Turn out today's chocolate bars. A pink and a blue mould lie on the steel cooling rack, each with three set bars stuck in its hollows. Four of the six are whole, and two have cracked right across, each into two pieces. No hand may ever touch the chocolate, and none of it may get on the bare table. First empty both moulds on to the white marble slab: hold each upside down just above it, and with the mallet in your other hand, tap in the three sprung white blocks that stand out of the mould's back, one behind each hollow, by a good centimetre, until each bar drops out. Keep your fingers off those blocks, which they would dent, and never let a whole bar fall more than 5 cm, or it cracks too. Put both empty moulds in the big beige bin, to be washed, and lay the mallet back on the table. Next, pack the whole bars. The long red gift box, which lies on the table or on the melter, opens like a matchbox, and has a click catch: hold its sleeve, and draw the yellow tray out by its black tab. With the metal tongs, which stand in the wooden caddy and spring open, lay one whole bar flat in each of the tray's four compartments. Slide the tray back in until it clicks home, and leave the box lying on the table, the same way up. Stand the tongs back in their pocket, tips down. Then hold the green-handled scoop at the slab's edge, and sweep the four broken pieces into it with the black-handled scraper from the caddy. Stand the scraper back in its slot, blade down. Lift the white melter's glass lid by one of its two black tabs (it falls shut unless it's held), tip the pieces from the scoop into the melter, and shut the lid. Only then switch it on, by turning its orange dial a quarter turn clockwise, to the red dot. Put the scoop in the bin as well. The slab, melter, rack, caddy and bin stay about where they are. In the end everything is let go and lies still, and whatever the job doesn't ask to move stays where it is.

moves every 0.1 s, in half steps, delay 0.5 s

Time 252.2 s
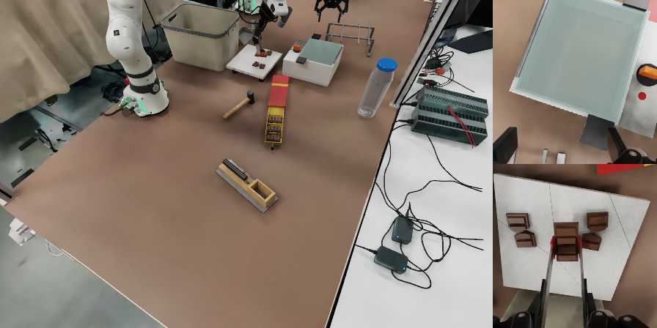C554 R508670554467593515467504406044e431556500 L597668581496595470401501514089e537553685

R509480392492490497490
R510480394493490495490
R512482395491490495490
R512482397491492495490
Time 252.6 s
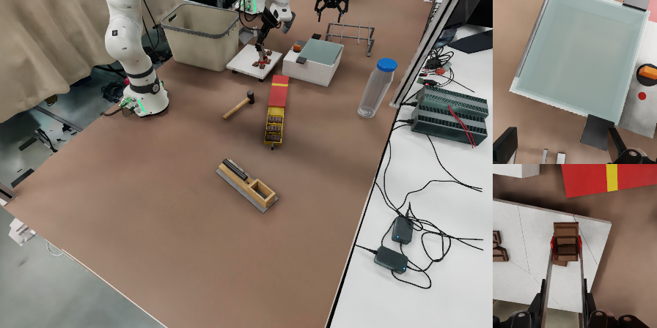C554 R511670539468594513471503404044e430555496 L597668581496595470401501514089e537553685

R514482397491492495490
R516484397493492495490
R516486397493492495490
R518488398493492495490
